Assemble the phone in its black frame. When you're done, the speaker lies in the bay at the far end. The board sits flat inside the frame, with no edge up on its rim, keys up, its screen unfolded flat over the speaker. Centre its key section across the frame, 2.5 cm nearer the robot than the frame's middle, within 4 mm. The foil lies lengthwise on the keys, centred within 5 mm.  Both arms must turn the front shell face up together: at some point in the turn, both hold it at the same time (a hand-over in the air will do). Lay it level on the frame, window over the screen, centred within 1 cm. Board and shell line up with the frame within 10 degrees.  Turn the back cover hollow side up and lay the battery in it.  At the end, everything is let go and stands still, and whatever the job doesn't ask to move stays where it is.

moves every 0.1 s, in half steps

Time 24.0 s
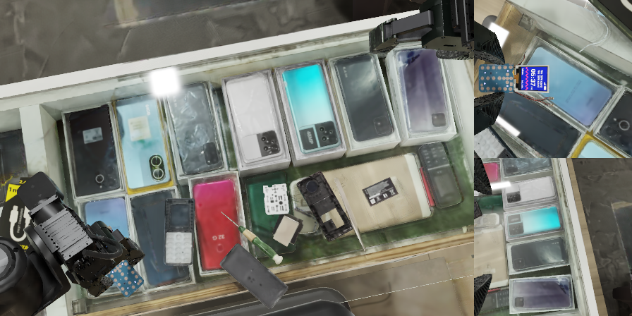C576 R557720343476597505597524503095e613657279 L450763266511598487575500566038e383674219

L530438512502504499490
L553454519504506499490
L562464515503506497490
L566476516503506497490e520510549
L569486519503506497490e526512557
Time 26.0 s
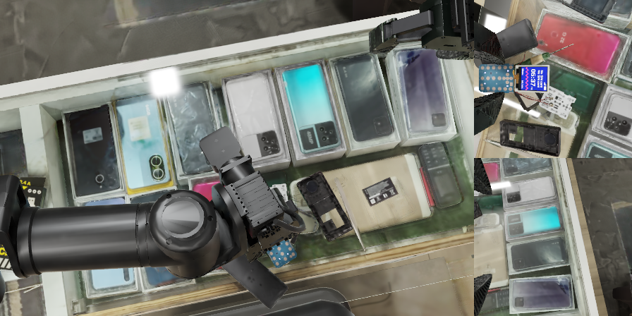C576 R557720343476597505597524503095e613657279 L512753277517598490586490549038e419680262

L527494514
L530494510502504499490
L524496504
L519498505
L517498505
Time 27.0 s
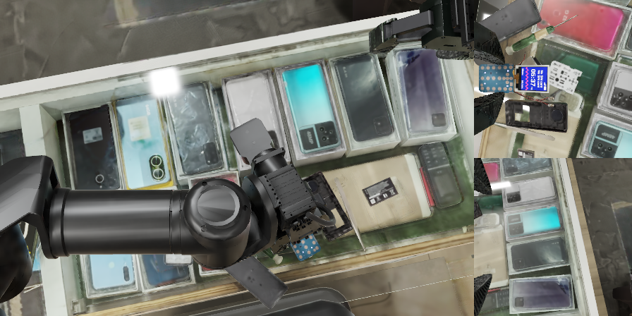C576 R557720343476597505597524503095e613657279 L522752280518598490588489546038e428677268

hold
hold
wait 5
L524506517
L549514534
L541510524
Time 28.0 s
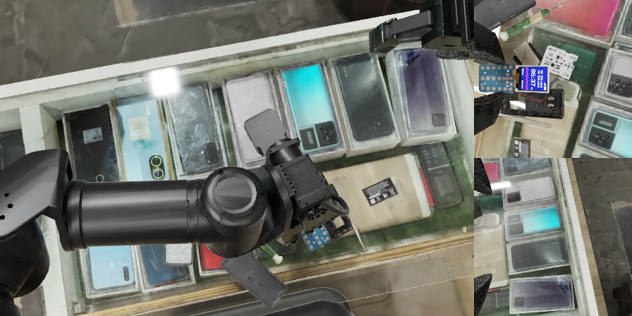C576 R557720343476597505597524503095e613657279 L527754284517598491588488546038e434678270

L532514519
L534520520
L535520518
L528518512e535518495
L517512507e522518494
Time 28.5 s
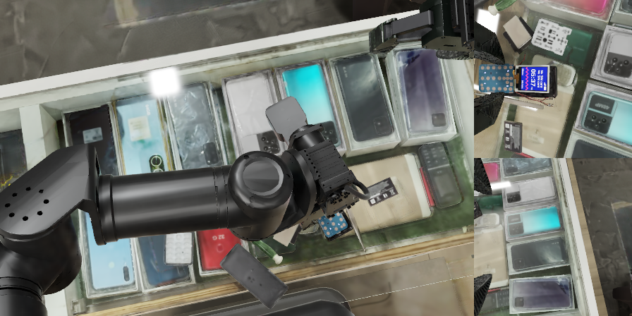C576 R557720343476597505597524503095e613657279 L534757290517598492588488546038e442679270

L511514499
L506518500
L505518497
L505518495
L505516495
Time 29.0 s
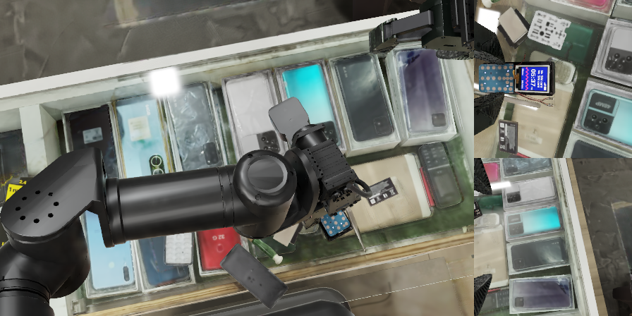C576 R557720343476597505597524503095e613657279 L535761290518598491588488546038e444681269

L505516495
L503516497
L503510497
L501504496
L503502495
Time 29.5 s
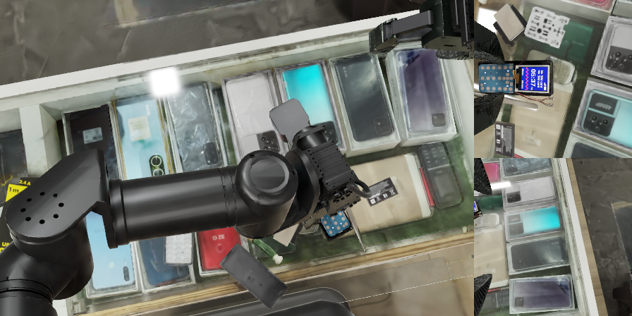C576 R557720343476597505597524503095e613657279 L535763291517598491588488546038e445681269

L503502495
L502502494
L502502494
hold
hold
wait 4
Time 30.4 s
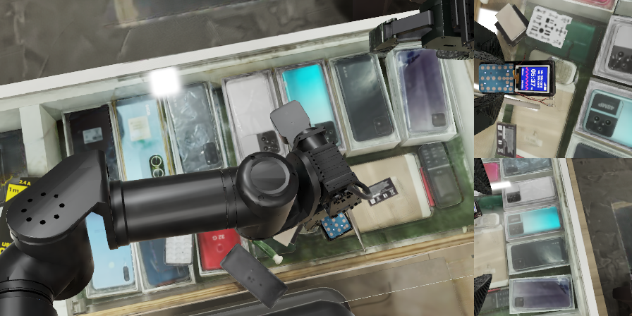C576 R557720343476597505597524503095e613657279 L536763290518598491588488546038e445682269

L500500500500502500514
L500500500500502500507
hold
hold
hold
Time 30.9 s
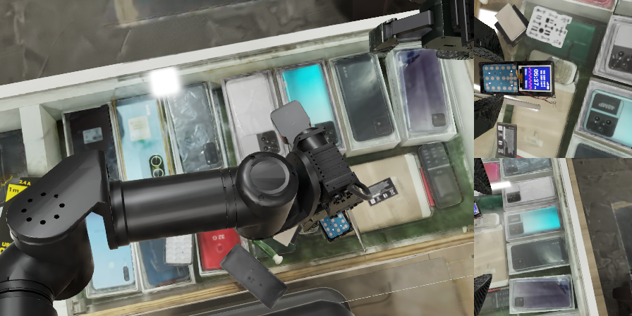C576 R557720343476597505597524503095e613657278 L536763290518598491588488545045e445682269

hold
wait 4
R485514479501500496462 L496472501500500500516
R468528458500498494462 L494444500499500502516
R472528459497496495467 L495448505502500501512
R474530460497498495481 L472468497504506501505
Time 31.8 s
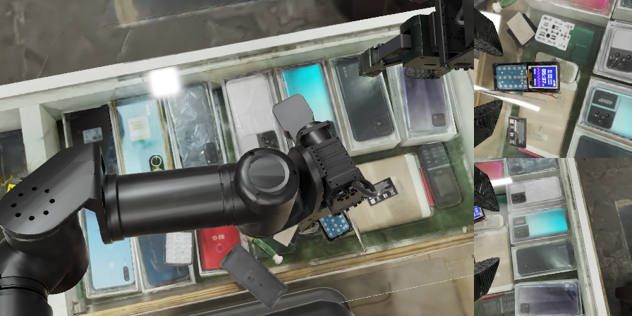C576 R551724337479598505598521503060e615658277 L534755289517598491589489544060e442679270

R469532454498498493495 L443480489503510503500
R462538442498496493500e506500493 L431482487505512503500
R477526463e505492497 L458488493503508503500
R478520465499496496500 L457498490503510503500
R469526461500498494500 L442504486503512503500
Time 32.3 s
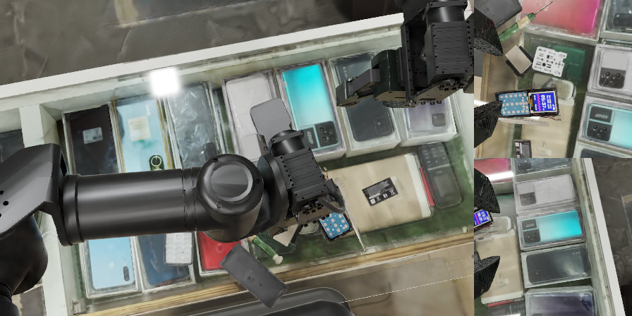C576 R544731327484599504599516504057e616659275 L522752286514599492593490534060e431676270

R457536445498496493500 L425508486505512505500
R473524462 L455504492503508503500
R473524462497496497500 L456502488503508503500
R466530456497498495500 L442504486503512505500e456470494
R456538440497496495500e487512509 L428508485503514505500e446464492
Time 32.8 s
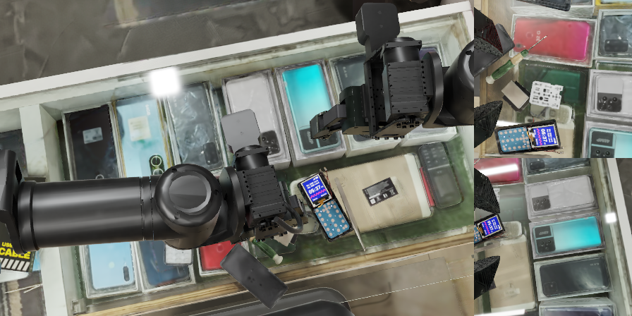C576 R536738317489599502599511505057e614663276 L507754282510599494597492524060e419672267

R471524461e492500508 L452502493503508503500
R474520466499496496500 L453504491503508503500
R465526461500498494500 L442504486505512503500
R454536442497496495500 L426506484505514505500
R472524459 L455504490503508503500e472470495
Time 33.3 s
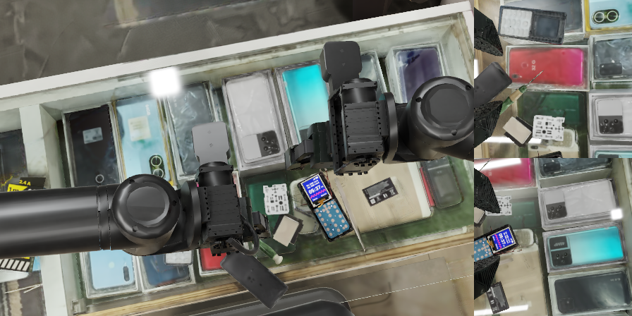C576 R528745307493600501600507506057e610667278 L494755279507600496599494514060e409667263

R472522459497496497500 L455504490503508503500e475468493
R466528456498498493500e474510520 L439502488505512505500
R457532445497496495500e469512523 L433506486505512505500
R472520465 L457504490503508503500
R478516473499496498500 L465502491501506502500
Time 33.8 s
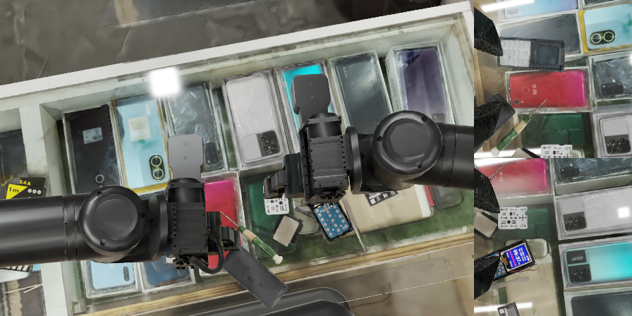C576 R521751298497600500600503508057e605670281 L482756276503600499600497505060e401661260

R480516474 L467502493501506502500
R478516473499498498500e479500517 L467502493501504502500e482478491
R483514477e481492518 L472502495501504502500e485478494
R488508484 L476500498503504503500
R489506489501498498500 L482500497
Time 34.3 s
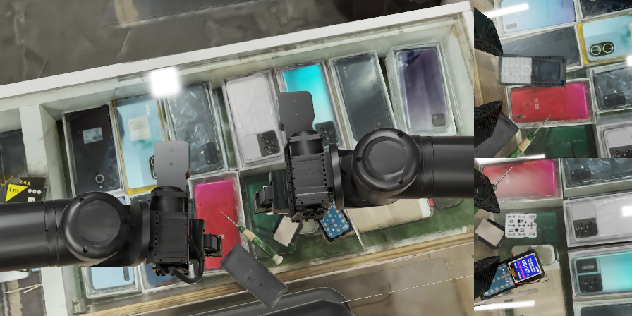C576 R518754293498600500600502508057e601671284 L475757275501600500600499501060e398658258

R489506489 L485500496500502500500
R491506487e486488515 L486500498500504500500
R493508488499498498500e487484517 L486500498
R491504494 L486502498501502502500
R493502496 L490502499
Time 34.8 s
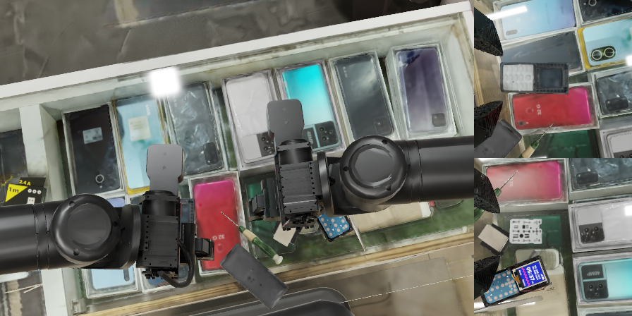C576 R515755291500600499600500509057e598669286 L472757274501600500600499498060e396657256

R499502498 L494500498
Re496490507
Re496490507
hold
hold
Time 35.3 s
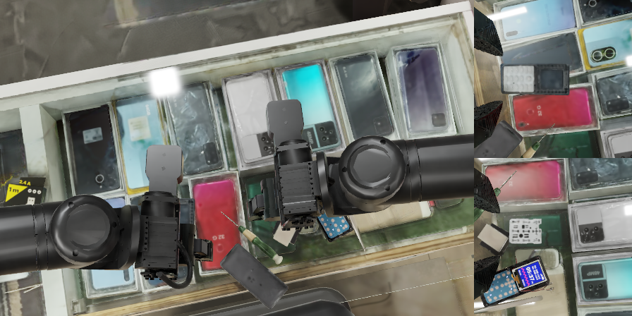C576 R516756291500600499600500509057e598668287 L472757274501600500600499498060e396657256

hold
hold
hold
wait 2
R494514515
R491524527
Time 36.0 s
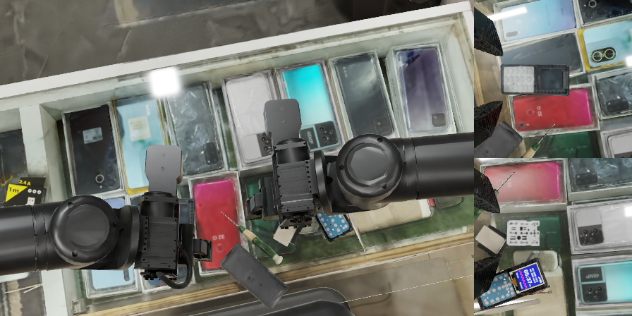C576 R515757292500600499600500510057e597669288 L472757274500600501600500498060e396657256

R492526529500502500500
R494520523
R498520514e486490513
R500520508e486488513
R502514509
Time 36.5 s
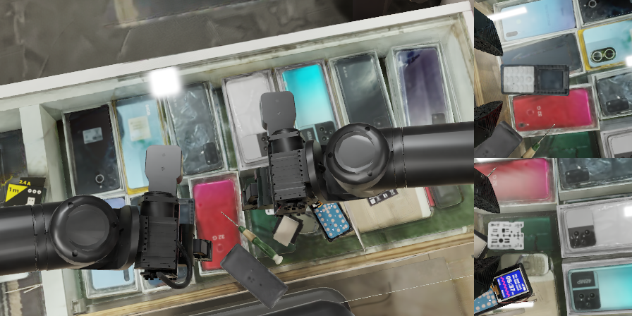C576 R513762296499600499600501509057e593668290 L472757274500600501600500498060e396657256

R500512508
R500514506
R501514504
R501514502
R501510502
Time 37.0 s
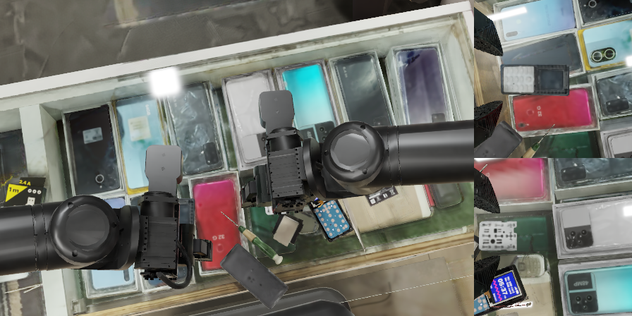C576 R513765297499600499600501509057e592669290 L472757274500600501600500498060e396657256

R502506501
Re494492507
Re495492505
hold
hold
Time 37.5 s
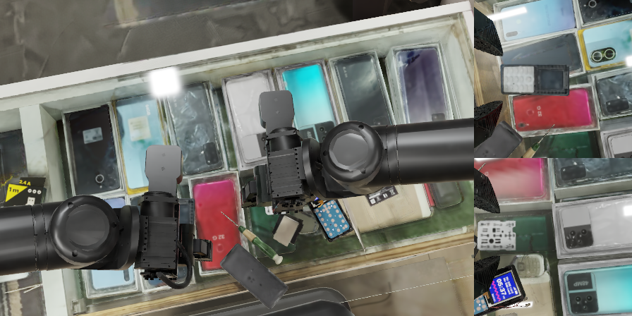C576 R513766297500600499600501509057e592668291 L472757274500600501600500498060e396657256

hold
hold
R500500500500502500475
R499500502500502500475
R500500500500500500481
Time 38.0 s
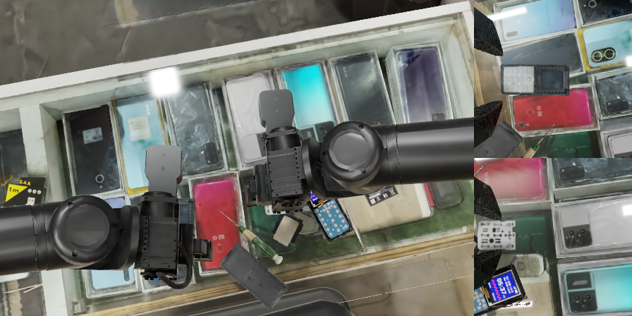C576 R513765298500600500600500509039e592668291 L472757274500600501600500498060e396657256

R501504498498500499491
R501504496498500499495
R501504496500500500495
R501504496500500500495
R503504497498502499505
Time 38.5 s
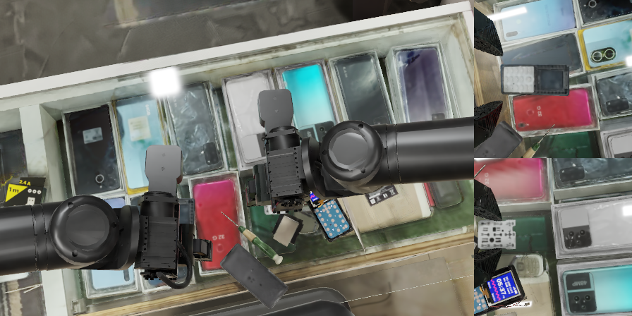C576 R513765298500600500600500509038e592668291 L472757274500600501600500498060e396657256

R503504497
R503504497
R503504497
R503504497
R503504497
R503504497
R503504497
R503504497
R503504497
R503504497
R503504497
R503504497
R503474495
R504444493500498500500
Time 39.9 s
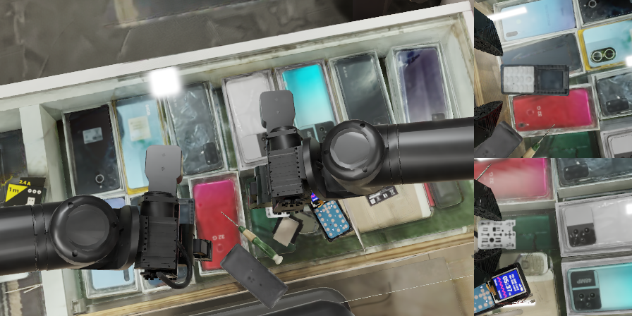C576 R514764296501600498600500508038e592667291 L472757274500600501600500498060e396657256

R499450504
R509460488502488501500
R525460461500478500500
R522466465502480501500
R523480467502480501500e519472497
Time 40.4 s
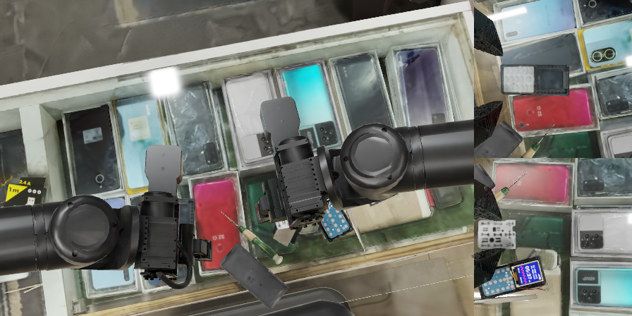C576 R517753289500600498597501522038e598662290 L472757274500600501600500498060e396657256

R525488461500478500500e517474498
R525490468502480499500 Le503488505
R515494481502488501500 Le503486505
R513496483500490500500
R512496485500490500500
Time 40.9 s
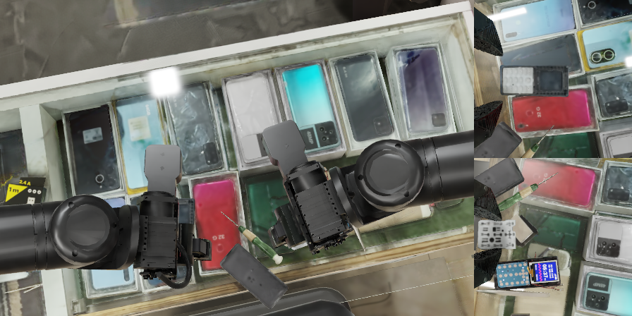C576 R521751282500600498593500536038e601658289 L471757274500600501600500498060e396656256

R511496482500490500500
R508496488502492501500e503484503
R507496489502492501500e501482504
R508494494502494501500
R506496491502494501500
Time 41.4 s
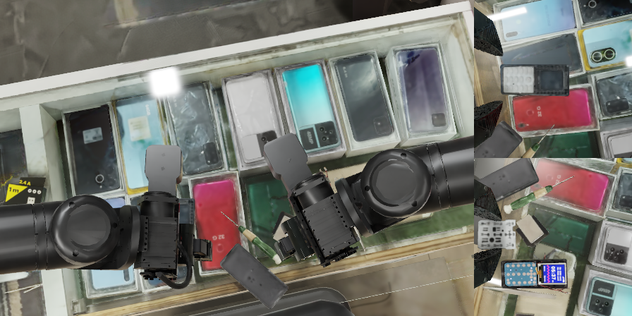C576 R523751279500600499590501543038e602656289 L471757274500600501600500498060e396655256

R506496491500494500500
R506496493
R502498499
hold
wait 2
R521506522502498501500 L502520515
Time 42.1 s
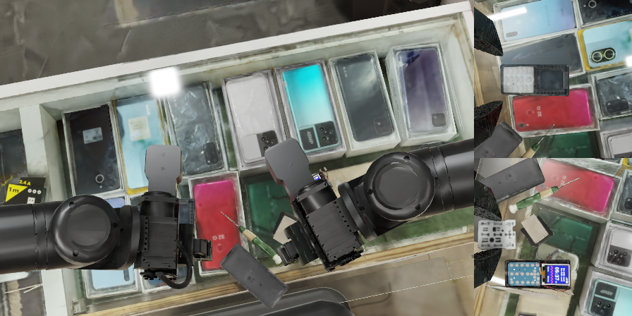C576 R525751278500600498589501546038e603656288 L472757274501600501600499498060e396656257

R540516542 L503540528
R537514539 L499536520
R532514534 L498530506
R531518531 L499528502
R530518533 L498526499
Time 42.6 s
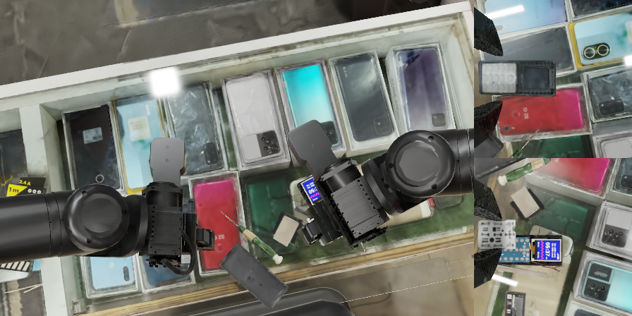C576 R533755286500600499589501546038e608654285 L472765279501600501600499499060e400658259

R524514527 L498522499
R516508517 L500514500
R509512511 L499508498
R505516505 L499504498
R505516503
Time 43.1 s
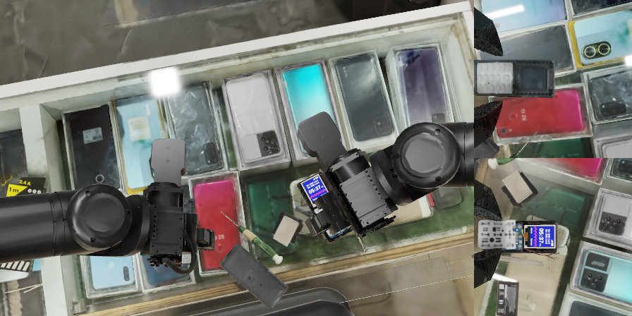C576 R536758289500600499589501545038e609653284 L472767279500600501600500499060e400659259

R502514501
R502514501
R502514501
R501514502
R501510502
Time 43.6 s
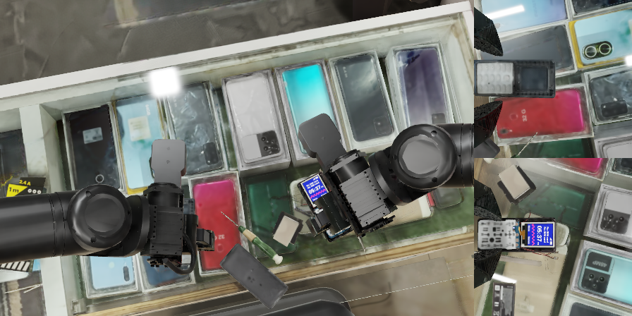C576 R537761290500600499589501545038e608655284 L472767278500600501600500498060e400660259

R500506500
hold
hold
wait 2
R500500500500498500514 L500500500500500500477
R500500500500498500508 L500500500500500500477
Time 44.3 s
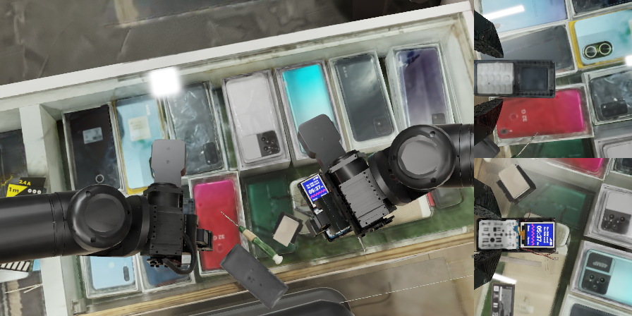C576 R537762289500600499589501546042e608655284 L472767278501600501600499498052e400660259

R500500500500500500505 L500500500500500500483
L500500500500500500490
L500500500500500500490
L500500500500500500490
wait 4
R499464502499500502520 L500468500
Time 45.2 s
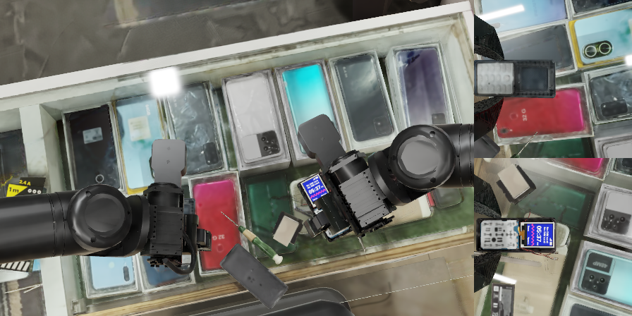C576 R537761289500600498589501546047e608654284 L472766278500600500600500498049e399659258

R499430502499500502520 L499436502
R487422519497502518515 L508414517506500485490
R476432529493502533506 L512412524509500473490
R480450536494504536500 L509434527509498467490
R480464536494506536500 L513454528507498465490e454494442
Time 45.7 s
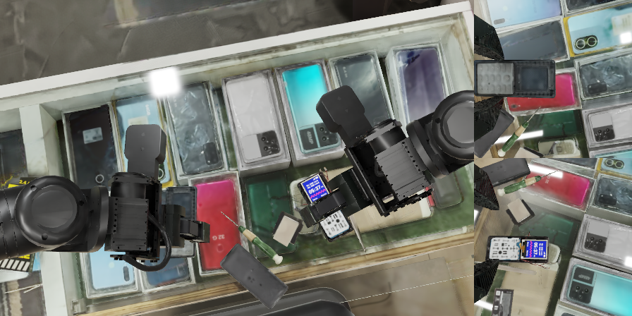C576 R532747292480598493587521546064e615648278 L474751280517599503599483498049e391652251

R481472532493506535500 L509468527507498467490e461504444
R482474535493504533500 L512472526507498465490
R483474533491504533500 L510474523507498465490
R482474528491504535500 L506474524507498467490
R482476528491504535500 L508476523505498466490
